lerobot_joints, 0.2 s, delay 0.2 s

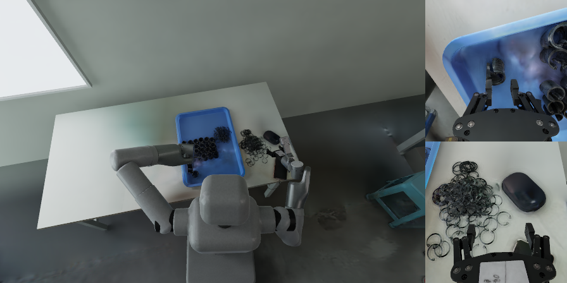R joints -8 23 20 -115 4 54 37, 459 -333 111, 78 21 -59, 25 -97 -1, 70. L joints -114 38 133 -111 129 -46 39, 348 166 87, 0 0 -100, 100 -7 0, 26. Camera -148 35 1336, 48 0 -88, -1 -100 -1
{"right_j1.pos": -8.3, "right_j2.pos": 22.8, "right_j3.pos": 19.8, "right_j4.pos": -115.0, "right_j5.pos": 4.1, "right_j6.pos": 54.3, "right_j7.pos": 37.0, "right_grip.pos": 100, "left_j1.pos": -113.7, "left_j2.pos": 37.9, "left_j3.pos": 133.1, "left_j4.pos": -111.0, "left_j5.pos": 129.4, "left_j6.pos": -45.8, "left_j7.pos": 38.9, "left_grip.pos": 38}

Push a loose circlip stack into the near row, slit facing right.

{"right_j1.pos": -8.3, "right_j2.pos": 22.8, "right_j3.pos": 19.8, "right_j4.pos": -115.0, "right_j5.pos": 4.1, "right_j6.pos": 54.3, "right_j7.pos": 37.0, "right_grip.pos": 100, "left_j1.pos": -113.9, "left_j2.pos": 40.7, "left_j3.pos": 133.0, "left_j4.pos": -113.1, "left_j5.pos": 127.5, "left_j6.pos": -49.3, "left_j7.pos": 36.5, "left_grip.pos": 37}
